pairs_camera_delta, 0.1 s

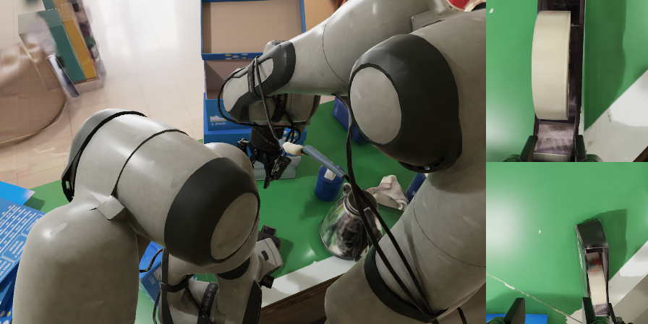R 38 46 946, -13 81 58, 84 40 -36, 48. L 16 295 963, 11 36 93, 93 29 -23, 33. Camera 1003, 0 -63 -78

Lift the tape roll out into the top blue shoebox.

R: position x=+5 y=+50 z=-5 rotation rx=-0.8 ry=-4.3 rz=-2.3 grip=+6 | L: position x=+6 y=+4 z=+2 rotation rx=-1.1 ry=+0.6 rz=+0.0 grip=-33
